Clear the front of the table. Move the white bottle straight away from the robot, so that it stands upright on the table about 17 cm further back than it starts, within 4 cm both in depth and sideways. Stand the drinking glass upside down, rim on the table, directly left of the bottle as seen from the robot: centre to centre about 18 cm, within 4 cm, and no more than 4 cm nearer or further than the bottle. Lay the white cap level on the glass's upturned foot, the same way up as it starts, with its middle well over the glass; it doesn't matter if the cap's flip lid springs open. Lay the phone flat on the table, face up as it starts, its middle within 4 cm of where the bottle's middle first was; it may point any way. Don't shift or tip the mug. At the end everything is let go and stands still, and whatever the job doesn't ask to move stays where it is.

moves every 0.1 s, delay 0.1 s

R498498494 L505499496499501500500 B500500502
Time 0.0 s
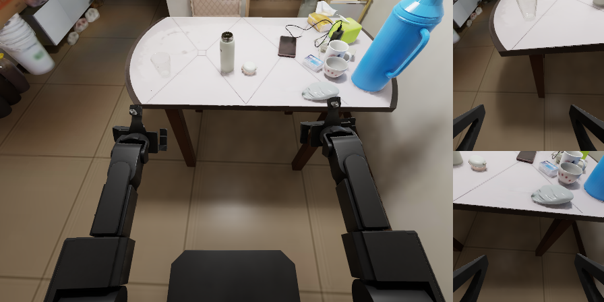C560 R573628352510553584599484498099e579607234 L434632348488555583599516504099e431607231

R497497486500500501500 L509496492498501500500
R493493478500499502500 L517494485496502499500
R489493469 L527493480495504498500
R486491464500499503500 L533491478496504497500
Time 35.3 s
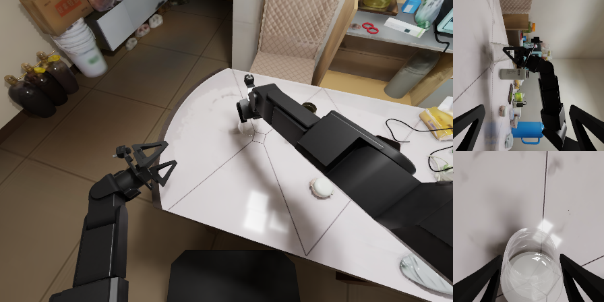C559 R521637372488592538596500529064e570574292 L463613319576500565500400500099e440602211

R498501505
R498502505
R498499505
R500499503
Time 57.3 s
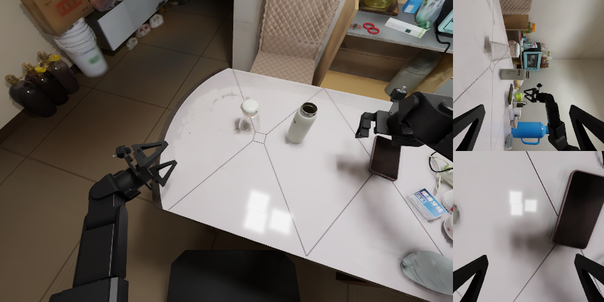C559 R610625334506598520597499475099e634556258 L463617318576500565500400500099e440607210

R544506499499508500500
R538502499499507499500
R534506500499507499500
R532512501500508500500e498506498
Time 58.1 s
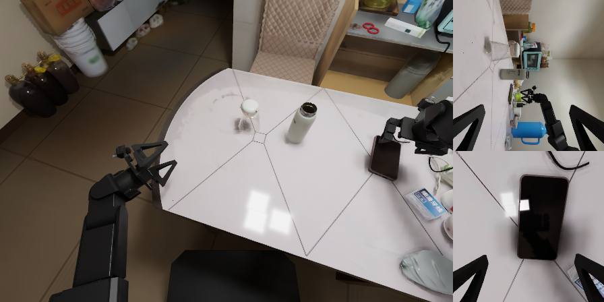C559 R633634334508598516592498461099e634556255 L463617318576500565500400500099e440607210

R511514502500505501500
R509512501499505501500
R506508502500504501500
R505504504
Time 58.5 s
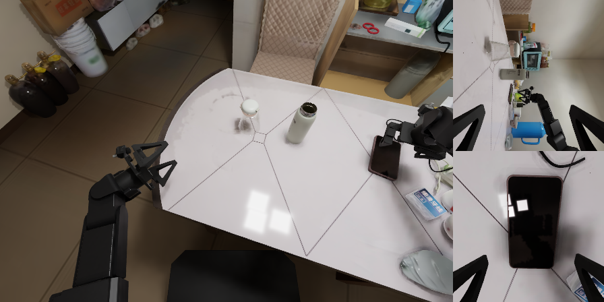C559 R636639333509599515591498458099e633558256 L463617318576500565500400500099e440607210

R503503505
R503503505501503501500
R503504505501503501500
R502504505501503501500
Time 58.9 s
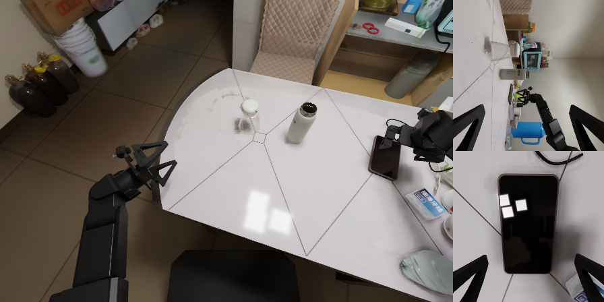C559 R638642333510599514590497456099e632560257 L463617318576500565500400500099e440607210

R502501504
R500497505
R499496506
R499496506
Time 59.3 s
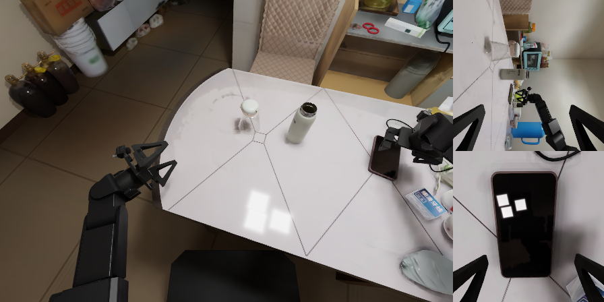C559 R639644332510599513589497454099e631561258 L463617318576500565500400500099e440607210

R499496506
R499495506
R499496506
R499496505
R499498503
hold
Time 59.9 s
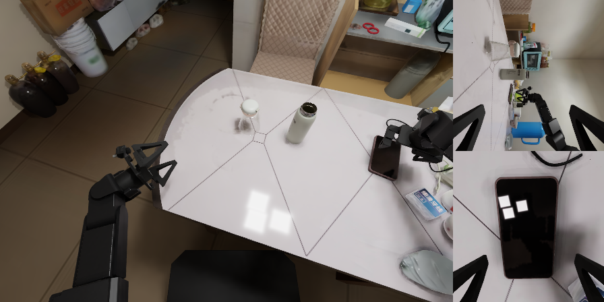C559 R639643334509599514588498453099e631561258 L463617318576500565500400500099e440607210

hold
R500504503
R500510505
R500517505
R501519502
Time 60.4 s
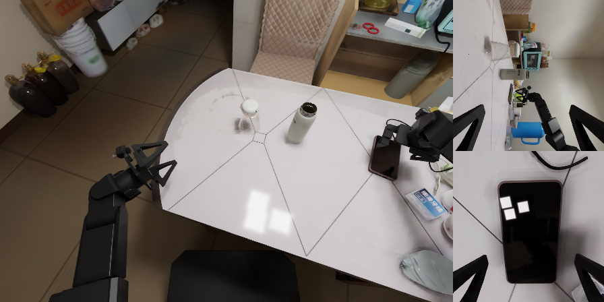C559 R638645336508598516588500453099e629562260 L463617318576500565500400500099e440607210

R504514499
R506509497
R506507498
R503508499
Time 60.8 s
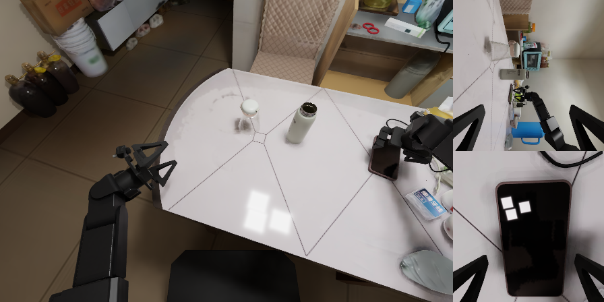C559 R638650337508598516588501452099e627564262 L463617318576500565500400500099e440607210

R501508498
R501508498
R503507498
R503507498
